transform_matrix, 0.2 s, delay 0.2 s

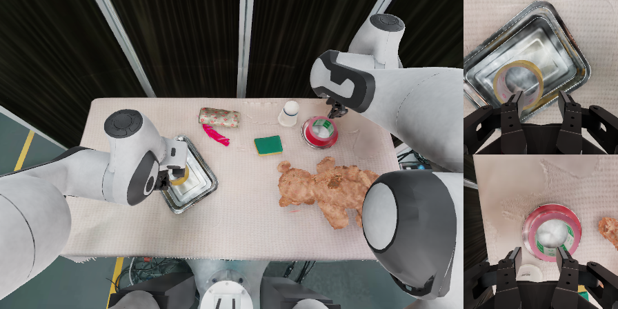R 644 -324 136, 0 -1 -100, -100 1 0, 45. L 399 186 117, 0 -1 -100, -100 -3 0, 45. Camera 188 -22 846, 36 2 -93, 4 -100 -1
right matrix: -0.009 -1.000 -0.005 0.644 -1.000 0.009 -0.012 -0.324 0.012 0.005 -1.000 0.136; gripper: 0.045
left matrix: 0.030 -1.000 -0.001 0.399 -1.000 -0.030 -0.006 0.186 0.006 0.001 -1.000 0.117; gripper: 0.045

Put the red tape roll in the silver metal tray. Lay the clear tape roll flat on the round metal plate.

right matrix: -0.002 -1.000 -0.005 0.659 -1.000 0.002 0.000 -0.326 0.000 0.005 -1.000 0.115
left matrix: 0.031 -1.000 -0.002 0.400 -1.000 -0.031 -0.006 0.185 0.006 0.002 -1.000 0.115
